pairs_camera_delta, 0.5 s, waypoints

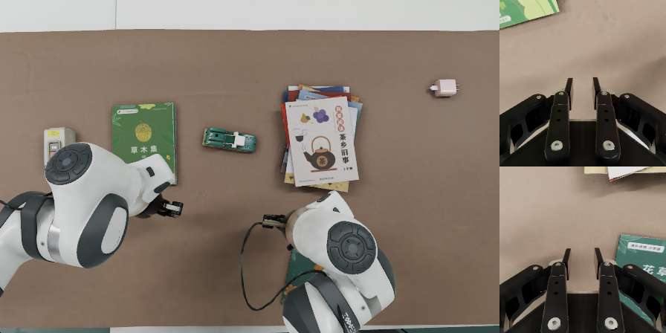R 80 130 771, -18 5 98, 97 16 17, 32. L -194 109 765, 17 34 93, 96 13 -23, 26. Camera 861, 0 -11 -99

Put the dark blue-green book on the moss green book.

R: position x=+166 y=+129 z=-6 rotation rx=-11.0 ry=+0.1 rz=-2.9 grip=+1 | L: position x=+97 y=+89 z=-1 rotation rx=+1.1 ry=+0.5 rz=+4.1 grip=+1
